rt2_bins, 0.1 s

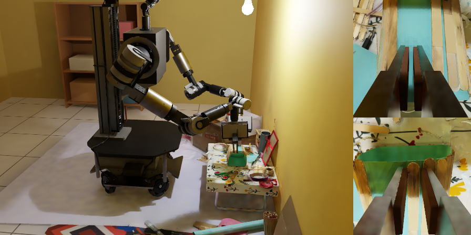R 573 -70 98, 9 1 -100, -100 1 -9, 11. L 599 9 103, 1 -64 -77, -100 -2 0, 3. Base. Camera 447 -1801 914, -11 93 -34, 99 12 0

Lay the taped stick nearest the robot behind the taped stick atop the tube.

0 127 128 128 128 128 129 213 128 128 128 128 128 128 245 128 128 128
